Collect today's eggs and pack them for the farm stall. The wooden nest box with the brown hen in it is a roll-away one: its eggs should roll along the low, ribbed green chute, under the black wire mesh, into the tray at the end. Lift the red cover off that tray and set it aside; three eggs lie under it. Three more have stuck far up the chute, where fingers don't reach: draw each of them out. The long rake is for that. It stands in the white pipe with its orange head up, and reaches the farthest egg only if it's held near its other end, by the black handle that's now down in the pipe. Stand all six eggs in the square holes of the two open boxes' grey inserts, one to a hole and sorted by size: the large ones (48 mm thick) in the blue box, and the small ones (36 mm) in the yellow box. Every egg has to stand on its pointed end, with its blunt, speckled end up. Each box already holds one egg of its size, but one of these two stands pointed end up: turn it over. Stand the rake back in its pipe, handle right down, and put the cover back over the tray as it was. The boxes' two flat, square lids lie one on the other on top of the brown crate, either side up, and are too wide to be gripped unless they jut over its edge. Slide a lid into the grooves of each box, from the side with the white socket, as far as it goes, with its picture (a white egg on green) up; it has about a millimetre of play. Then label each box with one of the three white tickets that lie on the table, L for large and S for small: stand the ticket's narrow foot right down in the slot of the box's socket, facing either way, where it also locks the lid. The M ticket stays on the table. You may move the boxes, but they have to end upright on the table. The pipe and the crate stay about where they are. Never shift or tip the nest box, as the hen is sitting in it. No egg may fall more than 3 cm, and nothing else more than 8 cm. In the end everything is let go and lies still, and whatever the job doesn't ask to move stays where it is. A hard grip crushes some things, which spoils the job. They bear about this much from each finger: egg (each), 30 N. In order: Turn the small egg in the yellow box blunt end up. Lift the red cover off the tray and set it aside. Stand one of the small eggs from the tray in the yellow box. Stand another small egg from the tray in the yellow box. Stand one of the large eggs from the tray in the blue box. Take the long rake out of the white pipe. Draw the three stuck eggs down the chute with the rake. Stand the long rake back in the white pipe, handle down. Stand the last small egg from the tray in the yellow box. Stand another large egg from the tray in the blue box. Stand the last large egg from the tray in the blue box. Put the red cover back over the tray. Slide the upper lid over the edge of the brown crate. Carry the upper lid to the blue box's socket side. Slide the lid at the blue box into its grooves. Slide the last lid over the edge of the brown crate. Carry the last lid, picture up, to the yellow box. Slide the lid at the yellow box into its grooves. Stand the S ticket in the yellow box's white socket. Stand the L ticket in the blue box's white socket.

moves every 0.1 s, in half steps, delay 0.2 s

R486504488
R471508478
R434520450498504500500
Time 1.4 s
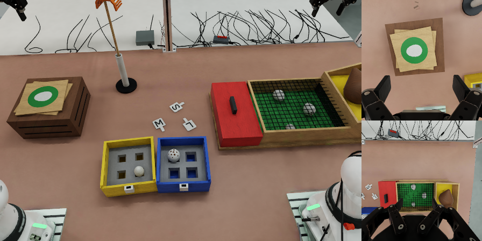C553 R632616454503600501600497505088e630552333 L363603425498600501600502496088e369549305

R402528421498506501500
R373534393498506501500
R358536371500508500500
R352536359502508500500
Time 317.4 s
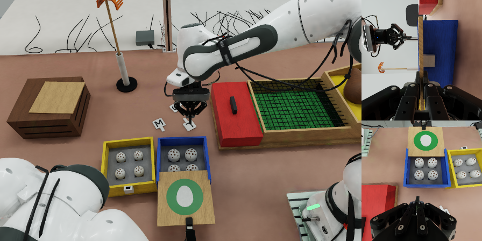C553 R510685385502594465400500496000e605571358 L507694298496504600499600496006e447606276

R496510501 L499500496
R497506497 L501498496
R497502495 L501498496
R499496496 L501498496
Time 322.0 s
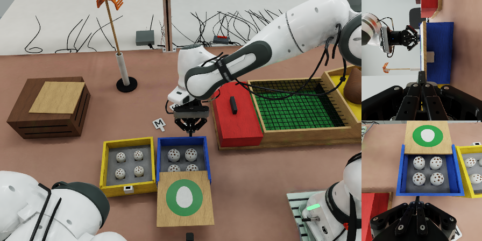C553 R510700377502593463400501497000e603574361 L507695287497500600498600499000e447611268

R493494502 L479504509
R496494501 L482500508
R500496502 L482498508
R504498501 L482498512
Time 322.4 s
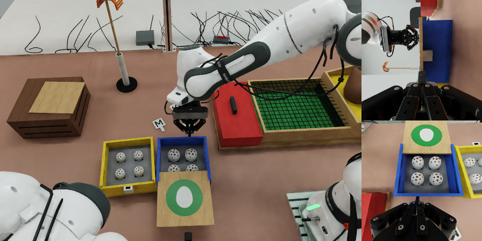C553 R509700377501593462400500497000e603575362 L506696288497500600498600500000e447611268

R506498501 L482498514
R506498500 L484498523
R504498499 L486496531
L487496542
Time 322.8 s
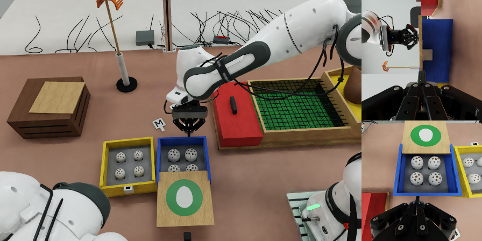C553 R509700377501593462400500497000e603575362 L505696289497499600499600501000e447611269

L490494549
L491492558
L494490563
L494490571
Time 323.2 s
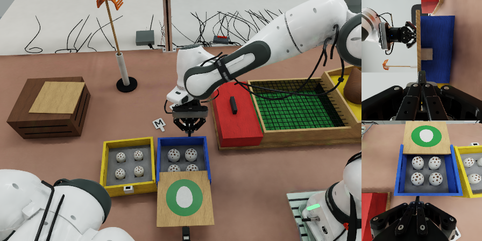C553 R509700377501593462400500497000e603575362 L504697293495498600499600502000e447611271

L494490579
L494490581497504497500
L496488580497506497500
L496492581499506498500
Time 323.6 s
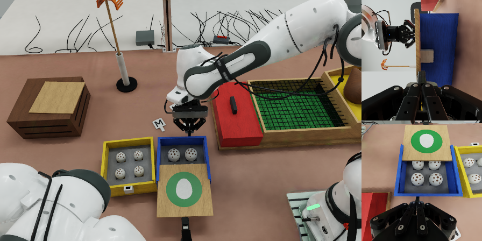C553 R509699377501593462400500497000e603575362 L504696301494499600499600501000e447608275

L497490578499508498500
L499490570499510498500
L498492565497510497500
L499492553497510497500
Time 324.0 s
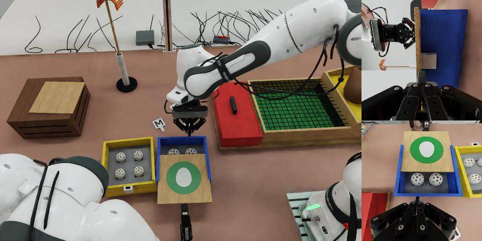C553 R509699377501593462400500497000e603575362 L503696312492498600499600502000e447605280

L500490541497510497500
L501490527497510497500
L502490517499508498500
L503490511499508498500
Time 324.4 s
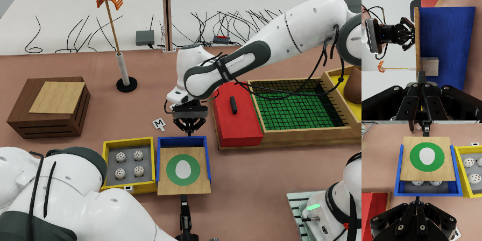C553 R509699377501593462400500497000e603575362 L503696318493499600499600501000e447603283

L503490511499508498500
L503490511499508498500
L503490511499508498500
L502492509497508497500
L500492508497506497500
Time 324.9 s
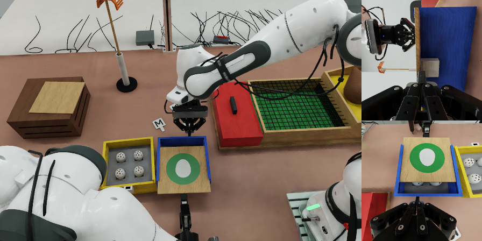C553 R509699377501593462400500497000e603575362 L503696318495499600499600501000e446602283

L499494506
L500496502
hold
L501504496
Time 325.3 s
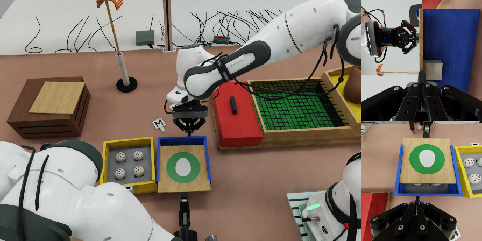C553 R509699377501593462400500497000e603575362 L503695319497500600500600500000e445599284

L501506496
L501506496
L501506496
L501506496
L501506496
L500506498
L500506498
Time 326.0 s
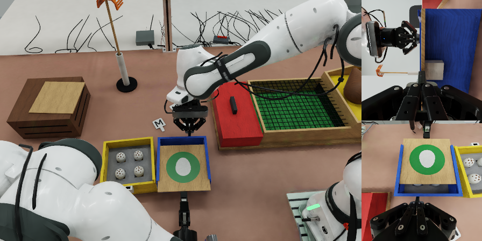C553 R509699377501593462400500497000e603575362 L503694319497500600501600500000e445599284

L505504495
L508504492
L522504485
L536504480
L550504482
L558502484
L553502487503496505500
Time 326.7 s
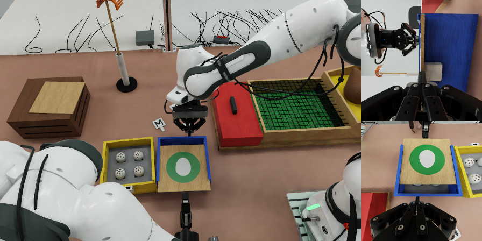C553 R509699377501593462400500497000e603575362 L507695317498502600502600498000e446601284

L546502491505496505500
L531500493505498505500
L520498495505498505500
L513496497505498505500
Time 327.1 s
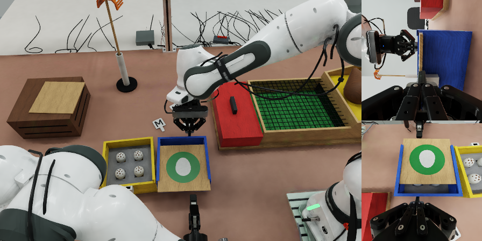C553 R509699377501593462400500497000e603575362 L512696317497502600502600498000e447603283

L510494501505498505500
L510494509505498505500
L511494515505498505500
L511494523505500505500
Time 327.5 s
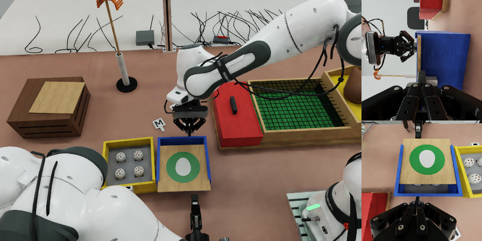C553 R509699377501593462400500497000e603575362 L512696317497502600502600498000e447604283

L509494529505500505500
L509496531503500505500
L506498533500500506500
L506498533500500506500
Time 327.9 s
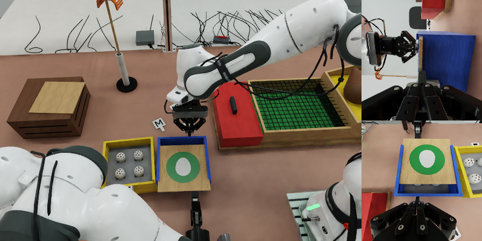C553 R509699377501593462400500497000e603575362 L512695321497500600503600500000e447604284

L504496532500500506500
L503496530500500506500
L502494525500502506500
L501494521500502506500
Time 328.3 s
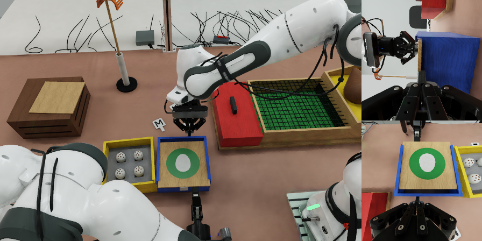C553 R509699377501593462400500497000e603575362 L513696325496500600503600500000e447604285

L502492517500502506500
L501490513500502506500
L502490509500502506500
L502490507500502506500
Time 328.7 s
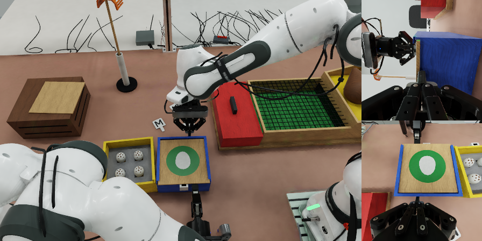C553 R509699377501593462400500497000e603575362 L513696327496500600503600500000e447604286

L502490507500502506500
L502490507500502506500
L502490507
L502490500
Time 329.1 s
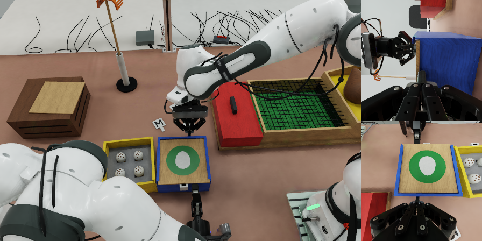C553 R509699377501593462400500497000e603575362 L513696327496500600501600500000e447604286

L501490494
L503490480
L502490468
L502492453
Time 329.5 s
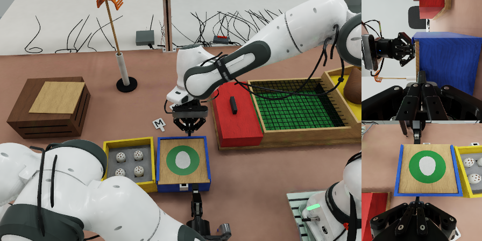C553 R509699377501593462400500497000e603575362 L513696327496501600500600499000e447604286

L502492443
L499494446
L495494453
L494494467502494499500
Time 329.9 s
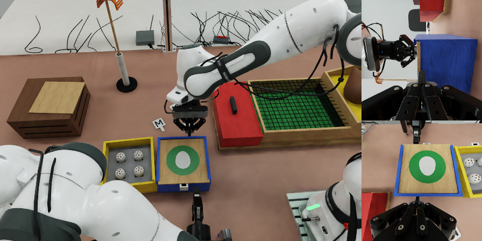C553 R509699377501593462400500497000e603575362 L514696322500501600500600499000e447603284

L491496479500492498500
L491498485500490498500
L491498485500490498500
L491498485500490498500
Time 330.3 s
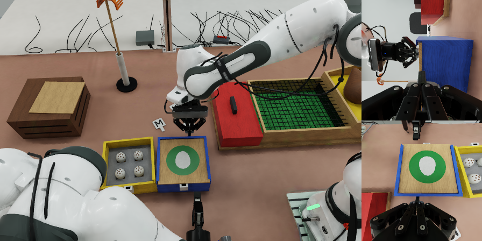C553 R509699377501593462400500497000e603575362 L514695320501500600500600500000e447603282

L491498485500490498500
L491502485500492500500
L495504488500494500500
L498508493
L499510498
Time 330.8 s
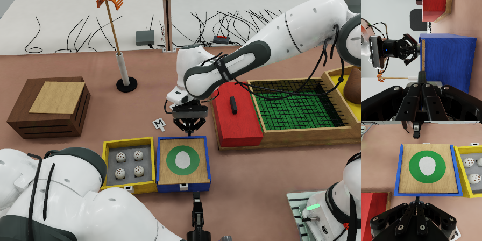C553 R509699377501593462400500497000e603575362 L513694318497500600500600500000e447604282

L500510500
L500506502
hold
hold
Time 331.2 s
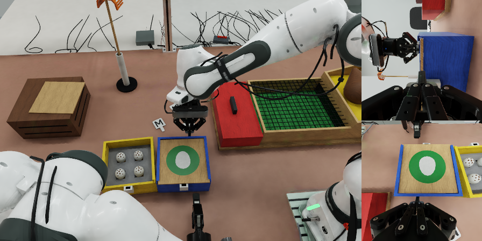C553 R509699377501593462400500497000e603575362 L513695318496500600500600500000e447605281

L502496500
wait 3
R500490502 L500482498
R500478506 L499468496
R500448516 L500430492
R501418527 L501394488
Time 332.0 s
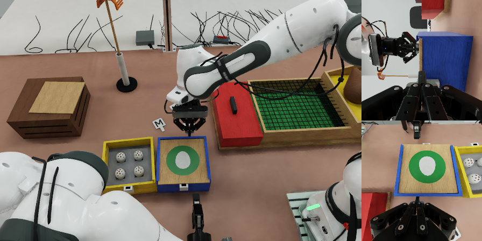C553 R509699377501592462400500497000e603575362 L513695317496499600500600501000e447604281

R512392540500512500500 L496360484499500498500
R525376554500524502500 L487340484
R549384568499546506500 L461348507496492483500
R568398573496564509500 L437364527493482469500
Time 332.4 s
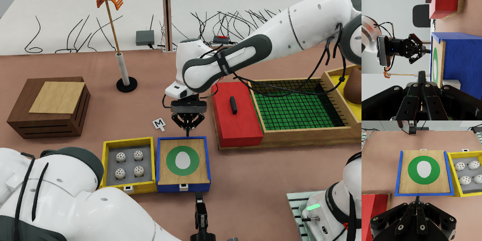C553 R507688378495590457400496505000e607571360 L515676314493499600502600501000e443595281

R587418572492580508500 L399400565492464444500
R596434568492588508500 L370430595491450423500
R600444563492594508500 L350452618490438409500
R599446558490594506500 L343462629492432401500
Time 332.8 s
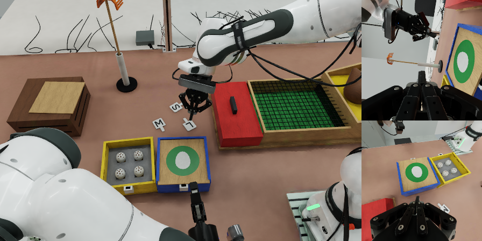C553 R513675388468583454411490544000e617562352 L502660320473508596529596500000e435581285

R601446557493594504500 L341466630491430397500
R601444557493592502500 L338464626492430395500
R601444557493592502500 L335458621492430393500
R600444554493592502500 L330456617495428391500
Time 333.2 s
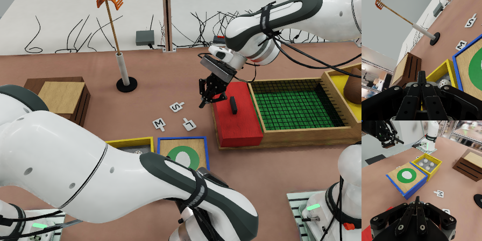C553 R522668394443574464440492579000e622555339 L484657337450530581565575513000e423569293

R594446551494586500500 L326454614497428392500
R591446548494580500500 L323456611497426392500
R573452537494562499500 L318466604499428401500
R557456529497548497500 L316474597499432409500
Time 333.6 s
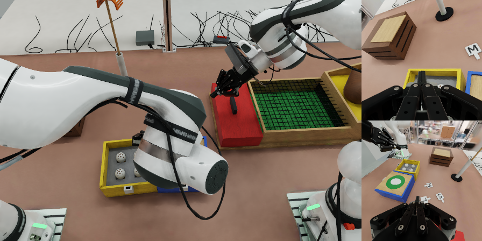C553 R534662403427567490486499599000e618550319 L460650358448566554585530544000e393553293

R537464518499528496500 L312492588498440427500
R524472512503516497500 L314506580496448443500
R514476510503508497500 L316520573494456459500
R510478509503506497500 L323526570491462469500
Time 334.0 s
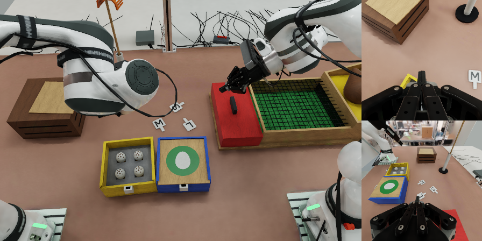C553 R538660404426567499500501600000e616549310 L437647373460583539574505567000e373548285

R510476509503504497500 L327528571490464473500
R508476508505504497500 L328526574488466474500
R507478506 L330524574490466475500
R504482501 L330522576490468475500
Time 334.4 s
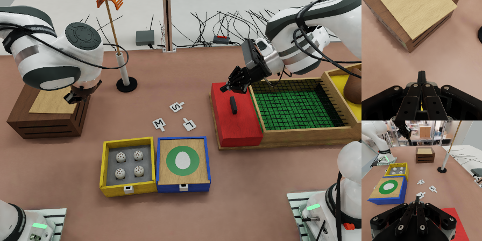C553 R539659406426567501502501600000e615549308 L406651388465590524558501582000e363548281

R501488496 L334524575491466477500
R501496494 L336526578491464479500
R501504494 L339536581495458488540
R503506497 L337544586496454499540
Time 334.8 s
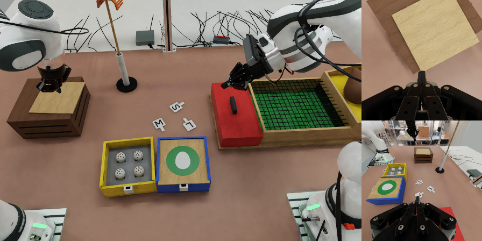C553 R539656406427568503503499600000e614550305 L383653397471595515545500589000e362548284

R500504498 L339560587499446512540
L337570586501440521538
L352580580504442526526
L361586574505446528514
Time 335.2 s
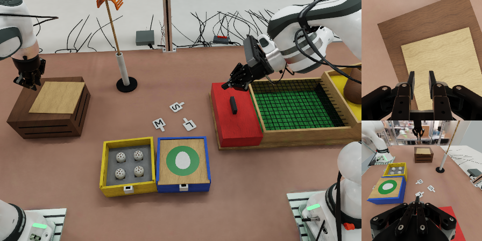C553 R540656405427568503503499600000e614550305 L358658407468595505521501598035e365548294

L396586558504460524500
L425580545505472520500
L451562529505484514500
L468544519506490510500
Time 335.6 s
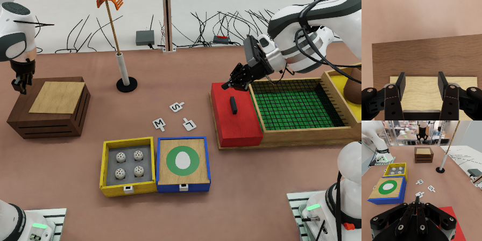C553 R540656405427568503503499600000e614550305 L342673415458591497498503600050e371551312

L476520512507494506500
L479504511507494506500
L477498509507496504500
L477496509507496504500
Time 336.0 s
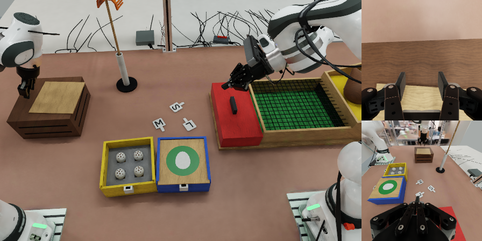C553 R540656405427568503503499600000e614550305 L341677416457590496496503600050e372553318

L478498507505496503500
L480498505505496505500
L483500504505498503500
L491500504
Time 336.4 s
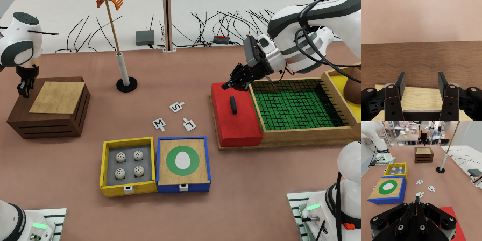C553 R540657405427568503503500600000e614550305 L339677417456590496495502600050e372553318

L496502501
L499504496
L501504496
L503504495
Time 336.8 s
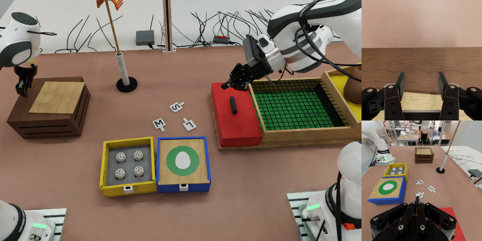C553 R539657405427568502502500600000e614550306 L338676418455589498494500600050e372553318

L503504495
L503504497
hold
hold
hold
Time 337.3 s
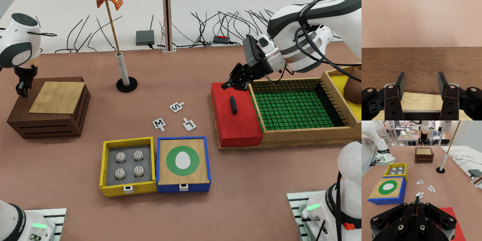C553 R540657405427568502503500600000e614550306 L338677417455589498495500600050e372553318

L500502500
L500506500
L500514502
L500524502
L497530503
L497534503
L495532503
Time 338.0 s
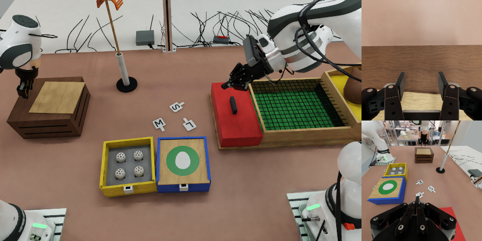C553 R540657406427568502503500600000e614550306 L338679417455589498495499600050e372554319

L495526503
L495518503
L495512503
L495504503
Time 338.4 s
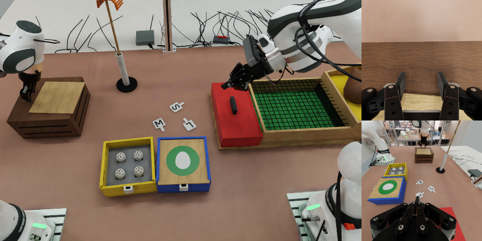C553 R540657406427568502503500600000e614550306 L339684417455589498495500600050e373555322

L495502503
L495500503
L495500503
L495500503
hold
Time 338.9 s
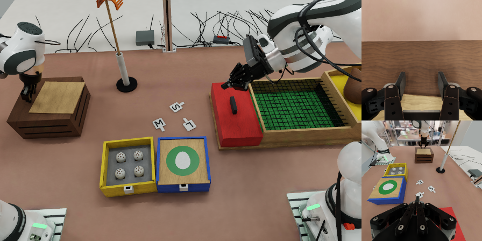C553 R540657405427568502503500600000e614550306 L338684417455589498495500600050e373555322

hold
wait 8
L503500503
L508500502
L514502502
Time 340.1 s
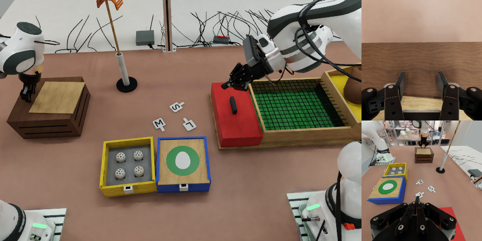C553 R540657406427568502503499600000e614550306 L338684418455589498495500600050e373555323

L520502501
L529500499
L533500498
L538500497
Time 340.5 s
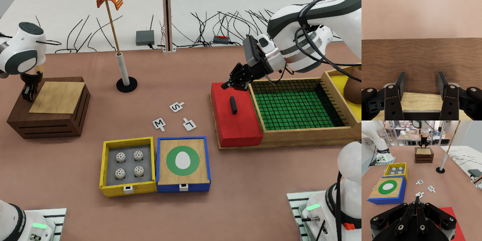C553 R540657406427568502503499600000e614550306 L341685419455589499496499600050e374555323

L540500496
L541500494
L539500493
L533500492
